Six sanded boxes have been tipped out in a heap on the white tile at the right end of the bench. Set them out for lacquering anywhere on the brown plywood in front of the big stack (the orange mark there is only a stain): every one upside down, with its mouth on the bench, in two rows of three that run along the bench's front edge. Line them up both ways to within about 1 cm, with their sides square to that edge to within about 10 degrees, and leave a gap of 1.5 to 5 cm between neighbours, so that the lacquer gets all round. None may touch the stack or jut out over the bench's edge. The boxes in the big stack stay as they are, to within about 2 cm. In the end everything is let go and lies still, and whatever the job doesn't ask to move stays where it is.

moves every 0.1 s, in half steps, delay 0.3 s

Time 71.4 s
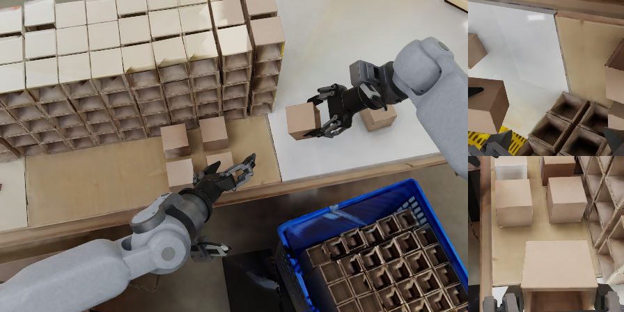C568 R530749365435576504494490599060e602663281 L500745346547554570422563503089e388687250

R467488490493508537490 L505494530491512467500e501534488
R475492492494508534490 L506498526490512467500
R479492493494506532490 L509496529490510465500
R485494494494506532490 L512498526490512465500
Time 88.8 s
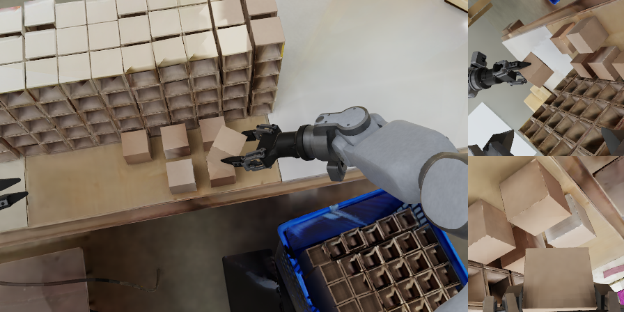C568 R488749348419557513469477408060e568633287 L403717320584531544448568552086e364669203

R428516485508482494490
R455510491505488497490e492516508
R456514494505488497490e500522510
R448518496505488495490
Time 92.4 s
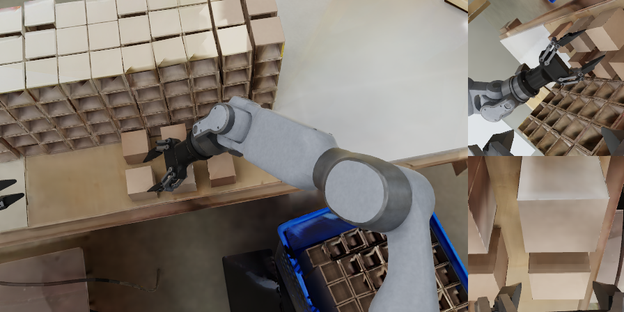C568 R447766341430571487519501402071e550660296 L402717319584531545448568552086e364666203

R516444502
R513456499e528482494
R510462500e528488496
R506468499
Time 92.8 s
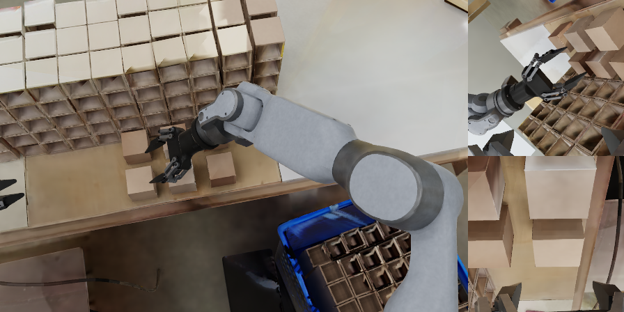C568 R450754341430570487519501402071e556653295 L402717319584531545448568552086e364666203

R506476499
R506482499
R506486499
R504486499
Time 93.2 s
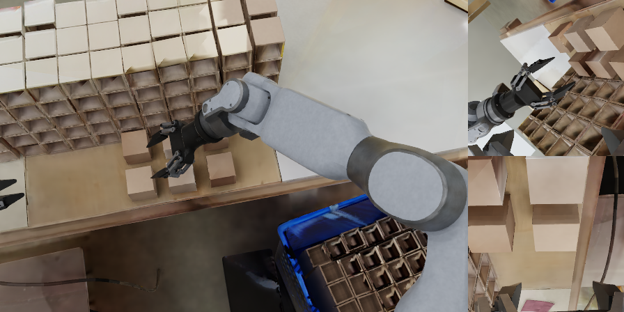C568 R452748341430570487519501402071e560650294 L402717319584531545448568552086e364666203

R504484499e516502500
R504484499e516504500
R502486499
R501496496
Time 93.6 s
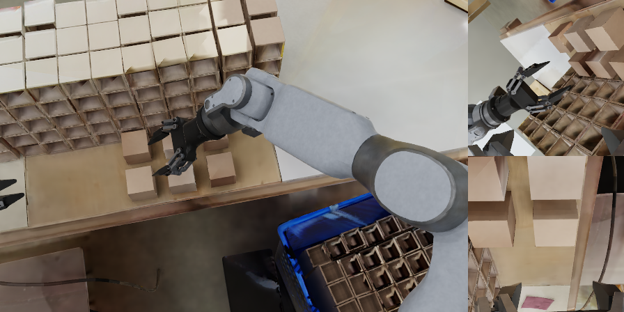C568 R453745341431571487519501402071e561649294 L402717319584531545448568552086e364666203

Le501492504
Le501492504
hold
hold
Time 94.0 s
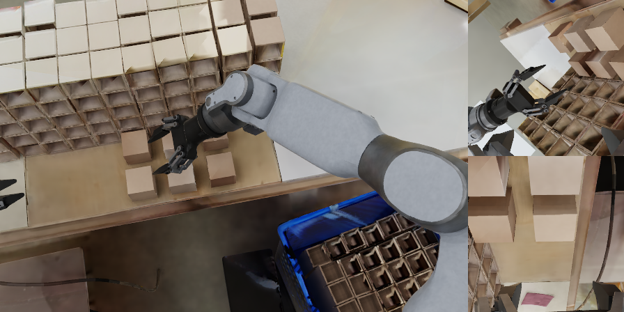C568 R453743341430570487519501402071e563649294 L402717319584530545448568552086e364666203

hold
hold
hold
hold
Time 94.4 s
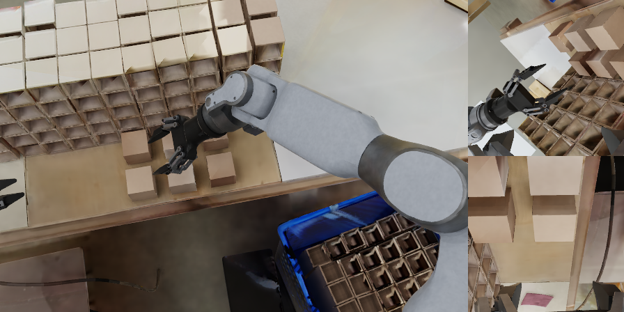C568 R453743341430570487519501402071e563649294 L402717319584531545448568552086e364665204

hold
hold
hold
hold
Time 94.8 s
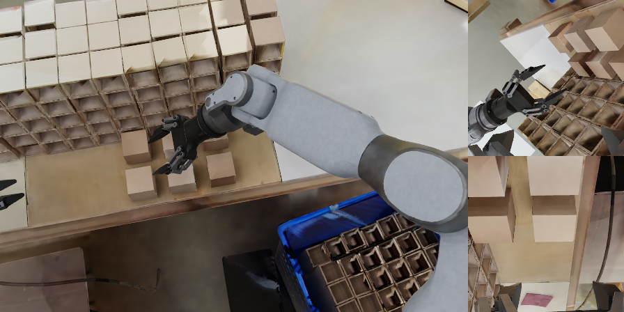C568 R453743341430570487519501402071e563649294 L402717319584531545448568552086e364665204

hold
hold
hold
hold
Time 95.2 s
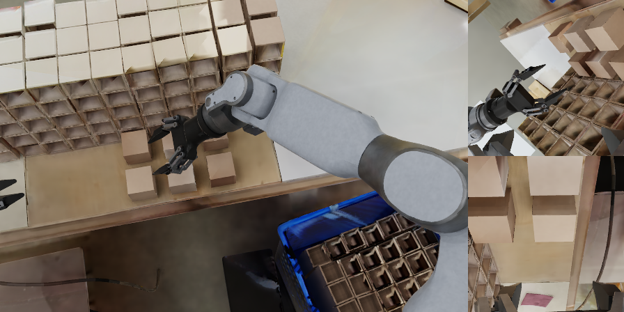C568 R453743341430570487519501402071e563649294 L402717319584531545448568552086e364665204

hold
hold
hold
hold
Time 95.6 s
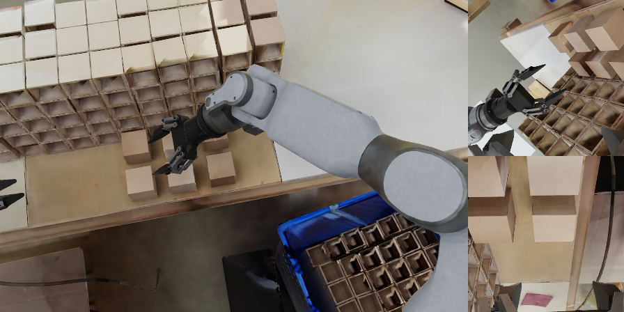C568 R453743341430570487519501402071e563649294 L402717319584531545448568552086e364665204

hold
hold
hold
hold
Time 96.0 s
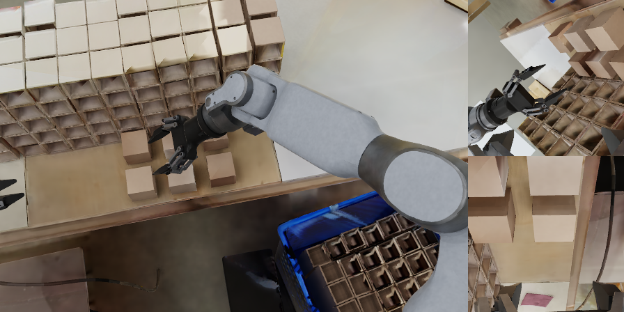C568 R453743341430570487519501402071e563649294 L402717319584531545448568552086e364665204

done
